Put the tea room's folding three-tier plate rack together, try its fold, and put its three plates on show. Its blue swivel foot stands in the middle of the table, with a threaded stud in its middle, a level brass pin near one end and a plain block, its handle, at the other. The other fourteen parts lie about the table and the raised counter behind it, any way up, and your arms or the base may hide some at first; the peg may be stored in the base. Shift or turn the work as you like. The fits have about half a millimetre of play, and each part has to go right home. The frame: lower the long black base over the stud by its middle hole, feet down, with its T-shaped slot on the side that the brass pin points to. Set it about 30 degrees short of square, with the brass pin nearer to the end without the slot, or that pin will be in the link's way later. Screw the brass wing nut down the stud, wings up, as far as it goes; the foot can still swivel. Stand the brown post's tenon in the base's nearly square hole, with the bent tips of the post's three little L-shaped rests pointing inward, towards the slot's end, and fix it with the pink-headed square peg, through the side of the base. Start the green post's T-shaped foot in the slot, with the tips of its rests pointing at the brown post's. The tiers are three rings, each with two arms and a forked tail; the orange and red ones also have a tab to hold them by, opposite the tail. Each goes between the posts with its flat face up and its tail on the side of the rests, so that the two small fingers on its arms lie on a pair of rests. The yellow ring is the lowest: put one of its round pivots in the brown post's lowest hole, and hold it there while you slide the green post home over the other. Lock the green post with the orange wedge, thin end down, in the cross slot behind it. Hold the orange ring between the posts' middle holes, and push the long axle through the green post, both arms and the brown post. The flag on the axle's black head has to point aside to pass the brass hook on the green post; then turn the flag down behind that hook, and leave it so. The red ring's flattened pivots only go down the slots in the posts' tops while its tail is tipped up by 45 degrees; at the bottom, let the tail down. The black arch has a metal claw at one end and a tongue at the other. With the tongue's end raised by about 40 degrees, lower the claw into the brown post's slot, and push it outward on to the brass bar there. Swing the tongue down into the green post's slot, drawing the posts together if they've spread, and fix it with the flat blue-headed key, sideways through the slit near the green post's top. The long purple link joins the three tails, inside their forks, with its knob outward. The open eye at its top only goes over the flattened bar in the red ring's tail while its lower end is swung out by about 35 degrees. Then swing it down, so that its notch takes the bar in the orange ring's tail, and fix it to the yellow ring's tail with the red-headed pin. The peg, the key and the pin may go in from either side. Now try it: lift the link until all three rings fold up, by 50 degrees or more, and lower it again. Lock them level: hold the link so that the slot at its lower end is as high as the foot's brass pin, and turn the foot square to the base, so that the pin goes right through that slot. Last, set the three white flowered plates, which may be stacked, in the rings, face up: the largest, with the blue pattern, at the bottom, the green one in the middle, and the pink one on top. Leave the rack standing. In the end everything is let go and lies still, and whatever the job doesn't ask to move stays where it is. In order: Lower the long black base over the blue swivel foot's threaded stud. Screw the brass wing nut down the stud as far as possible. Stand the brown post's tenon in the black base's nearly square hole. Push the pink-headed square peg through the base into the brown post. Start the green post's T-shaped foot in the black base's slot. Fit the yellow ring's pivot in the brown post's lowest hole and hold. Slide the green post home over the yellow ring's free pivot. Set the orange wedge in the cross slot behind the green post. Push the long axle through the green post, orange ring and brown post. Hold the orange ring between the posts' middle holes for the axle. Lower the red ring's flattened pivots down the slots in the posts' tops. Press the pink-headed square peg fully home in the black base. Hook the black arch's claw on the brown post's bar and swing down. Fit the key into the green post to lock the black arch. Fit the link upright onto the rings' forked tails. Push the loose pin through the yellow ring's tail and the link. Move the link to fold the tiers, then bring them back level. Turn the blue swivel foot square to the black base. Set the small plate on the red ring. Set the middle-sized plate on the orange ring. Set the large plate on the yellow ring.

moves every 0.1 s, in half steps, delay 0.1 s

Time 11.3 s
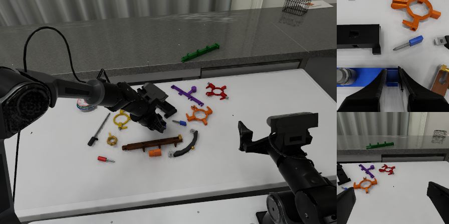C544 R556606349489520597599498512100 L492643383547580538564499423016

R500500500500500500460 L498500500500502500512
R500500500500500500462 L500500500500502500509
R500500500500500500481
R500500500500500500493
hold
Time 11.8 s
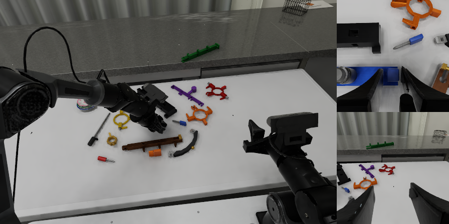C544 R556606349489520597599498512047 L492644383547580538564500423027

hold
hold
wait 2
R497472510496500501500 L504488499
R495446523494498499500 L504478498
R494422529494498499500 L504474498
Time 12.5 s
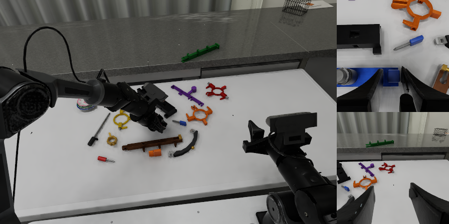C544 R556607350489524596599498512046 L492643383547580538564499423027

R484390546498496502500 L498450496
R474382564496492502500 L490428497502498500500
R459408572492488503500 L468422490500490498500
R447432571491486505500 L449428482499480496500
R446450564493486507500 L443444479499478496500
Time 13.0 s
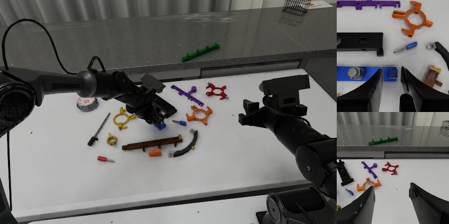C544 R552597359485537592599499517046 L489633382546580539566498425027

R437470546493484507500 L438458472498476496500
R430486535493482507500 L435466468498474496500
R423496528493480507500 L431468467497472494500
R440484522499486506500 L449478476498480496500
R437480524501484504500 L449482476499480496500
